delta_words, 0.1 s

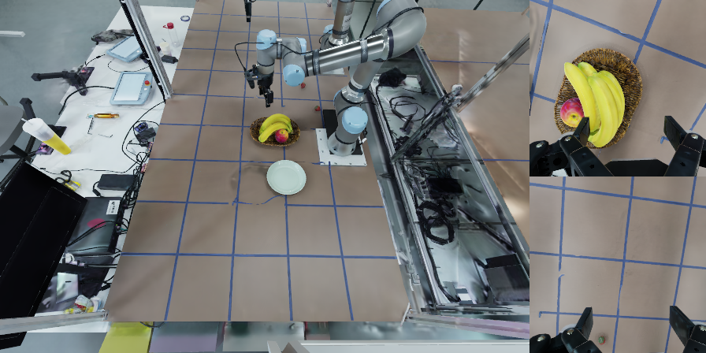R -66 665 1348, -1 100 7, -12 -7 99, 88. L 31 818 882, 1 100 -1, -36 2 93, 87. Camera 1030, 3 88 48, 100 -4 0

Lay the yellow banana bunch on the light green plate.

L right 46 down 61 near 7 ccw 9
